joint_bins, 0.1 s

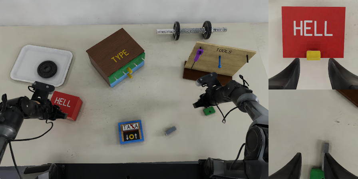R joints -9 90 -39 20 32 -49, 279 -316 59, 22 11 -97, 39 -92 -1, 30. L joints 5 70 -36 -9 45 27, 229 297 122, 25 -7 -97, -29 -96 0, 40. Camera -1 -4 865, 38 -2 -92, -3 -100 1

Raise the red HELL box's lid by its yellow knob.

127 128 128 129 127 127 71 128 128 128 128 128 128 97
